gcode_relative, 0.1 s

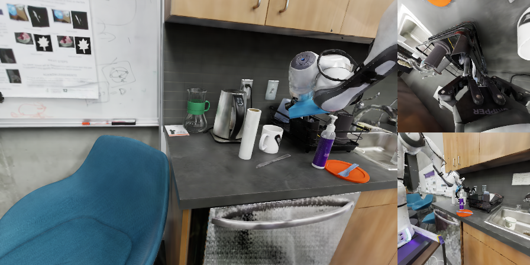R 584 -327 175, 25 -71 -66, 74 58 -34, 21. Camera 105 572 410, 75 -54 -38, -55 -83 8

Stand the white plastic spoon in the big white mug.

G91 G1 X-0.3 Y0.4 Z-0.2 A0.0 B0.0 C0.0 S21.0
